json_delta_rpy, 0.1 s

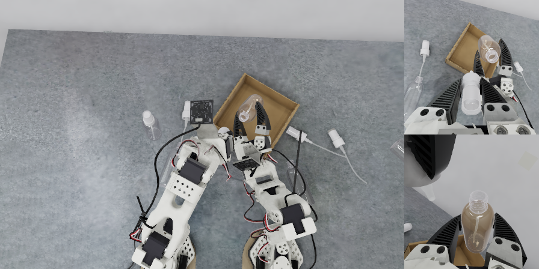R 259 -29 154, 93 33 18, 20 -83 51, 37. L 197 16 189, 60 -29 -75, -4 -94 34, 21. Camera -6 50 848, 29 1 -96, 5 -100 1

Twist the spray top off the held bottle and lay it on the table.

{"right": {"position": {"x": -2.2, "y": -0.8, "z": 0.5}, "rotation": {"roll": 0.4, "pitch": 1.3, "yaw": 0.1}, "grip": 0.00}, "left": {"position": {"x": 1.1, "y": 4.1, "z": -8.7}, "rotation": {"roll": 1.2, "pitch": -1.0, "yaw": -0.8}, "grip": 0.00}}
